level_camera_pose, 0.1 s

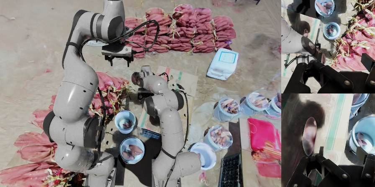R 71 1184 642, 3 82 -58, -99 8 7, 80. L -102 629 584, 0 100 -8, -100 0 4, 89. Camera 1547, 2 84 54, 100 -2 0
R518796411503582442401508507080 L475657396500600492400500504089

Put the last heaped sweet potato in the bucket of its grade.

R533794413496572431400502508080
